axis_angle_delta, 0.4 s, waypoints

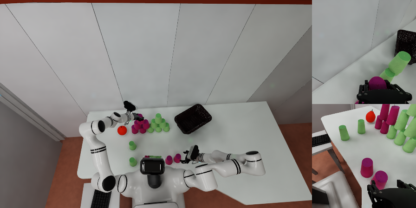R 209 -211 121, 30 52 -80, 87 -50 -1, 61. L 498 94 257, 46 -39 -80, -65 -76 0, 45. Camera -153 -14 1431, 54 -2 -84, -6 -100 -2

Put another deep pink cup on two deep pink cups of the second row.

right position: 1.1 2.2 -3.2; rotation: 0.94 0.35 0.06 0.1; gripper: 6.2
left position: 0.1 -0.1 -1.0; rotation: -0.84 0.48 0.24 0.2; gripper: 3.4
